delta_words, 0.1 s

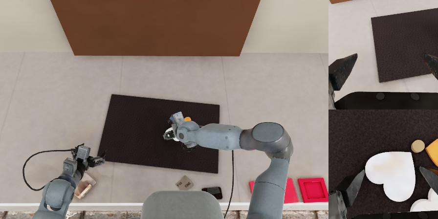R 51 1330 576, -17 90 39, 91 0 40, 90. L -300 1162 433, 21 58 79, 96 3 -28, 101. Camera 1353, 0 88 47, 100 0 0

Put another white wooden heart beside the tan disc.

R right 10 up 27 near 5 cw 1 open 7
